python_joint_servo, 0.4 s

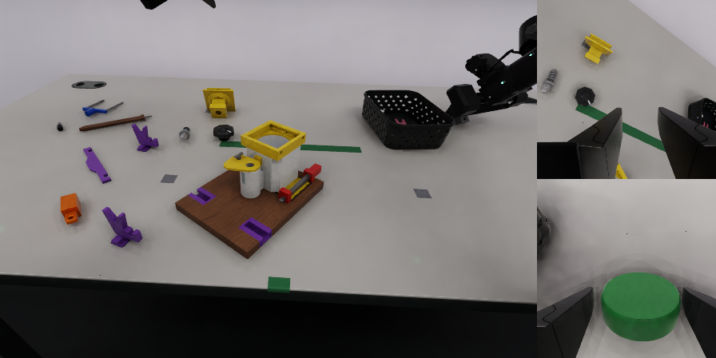R joints -20 143 98 -18 -23 -36, 547 -437 24, 55 24 -80, 39 -92 -1, 69. L joints -46 89 77 -36 -25 -66, 355 79 266, 69 -10 -72, 33 -84 44, 30. Camera -110 -2 301, 80 2 -60, 4 -100 2
right.servo_j([-0.348, 2.499, 1.710, -0.307, -0.396, -0.623])
right.gripper.move(0.069)
left.servo_j([-0.800, 1.558, 1.353, -0.626, -0.437, -1.144])
left.gripper.move(0.030)

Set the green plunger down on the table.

right.servo_j([-0.347, 2.502, 1.711, -0.305, -0.396, -0.622])
right.gripper.move(0.041)
